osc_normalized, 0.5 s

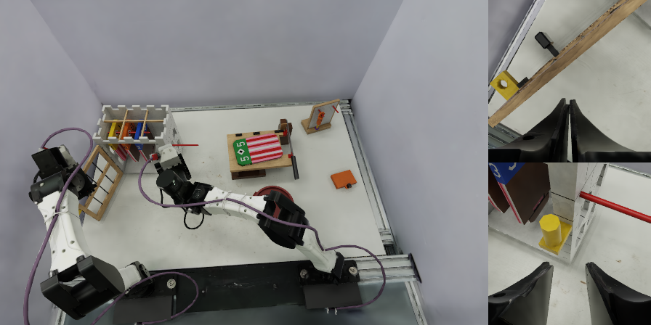R 365 204 179, 90 35 -27, 37 -93 2, 32. L 275 460 212, 47 32 -82, 57 -82 0, 0. Camera -99 -21 995, 49 -3 -87, -7 -100 -1

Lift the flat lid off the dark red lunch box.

[-0.153, -0.380, -0.035, -0.141, 0.269, 0.045, 0.26, 0.000, 0.000, 0.000, 0.002, -0.003, 0.000, 1.00]
